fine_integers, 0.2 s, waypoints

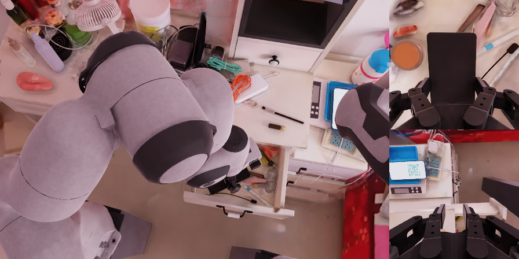R 382 -337 177, 0 0 -100, -100 -5 0, 28. L 257 -60 -108, -7 -5 -100, -77 -63 9, 68. Camera 43 -17 959, 30 8 -95, 26 -96 0
38199,-33712,17679,-22755,21639,27,2814,25697,-6010,-10835,27704,-13139,-639,6755

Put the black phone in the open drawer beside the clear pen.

38233,-33707,17637,-22794,21690,38,2811,25691,-5985,-11761,27714,-13195,-600,2740
